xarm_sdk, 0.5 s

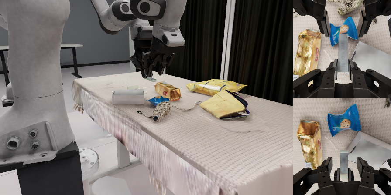R 419 -79 134, 0 43 -90, -100 0 0, 46. L 420 -11 115, -1 -34 -94, -100 0 0, 19. Camera 6 -824 287, 43 85 -29, 89 -45 0
right.set_servo_cartesian([419.0, -79.0, 133.8, 180.0, 25.3, -90.1])
right.set_gripper_position(460)
left.set_servo_cartesian([420.0, -11.3, 114.8, 179.7, -19.7, -90.0])
left.set_gripper_position(188)

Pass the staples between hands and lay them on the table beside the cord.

right.set_servo_cartesian([418.1, -80.8, 133.3, 179.8, 25.3, -90.3])
right.set_gripper_position(462)
left.set_servo_cartesian([420.4, -12.7, 116.6, 179.8, -20.0, -89.9])
left.set_gripper_position(0)
